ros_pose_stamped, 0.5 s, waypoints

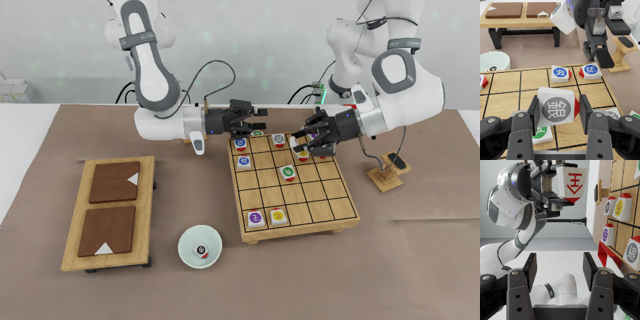R 451 23 240, -7 100 0, 0 0 -100, 53. L 524 111 231, -2 -85 -53, -100 0 3, 43. Camera 1052 -54 873, -59 1 -81, 0 100 2
right_pose: {position: {x: 0.4507, y: 0.0225, z: 0.2403}, orientation: {x: -0.706, y: -0.025, z: 0.028, w: 0.707}}
right_gripper: {position: 0.0526}
left_pose: {position: {x: 0.5240, y: 0.1108, z: 0.2308}, orientation: {x: 0.622, y: -0.614, z: 0.332, w: 0.354}}
left_gripper: {position: 0.0433}

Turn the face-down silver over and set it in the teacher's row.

right_pose: {position: {x: 0.4500, y: 0.0236, z: 0.2403}, orientation: {x: -0.706, y: -0.026, z: 0.028, w: 0.707}}
right_gripper: {position: 0.0521}
left_pose: {position: {x: 0.6024, y: 0.1120, z: 0.2019}, orientation: {x: 0.707, y: -0.657, z: 0.173, w: 0.200}}
left_gripper: {position: 0.0036}
